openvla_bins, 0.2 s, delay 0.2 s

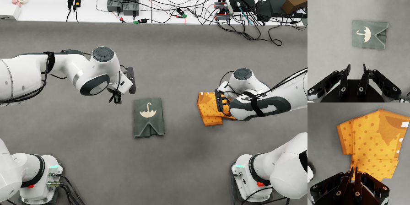R 439 54 1048, 22 49 84, 0 -87 50, 10. L -179 -29 937, -3 38 92, 18 91 -37, 50. Camera 1023, 3 -39 -92

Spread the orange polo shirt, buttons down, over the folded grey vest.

128 128 128 128 128 128 0 128 128 128 128 128 128 141
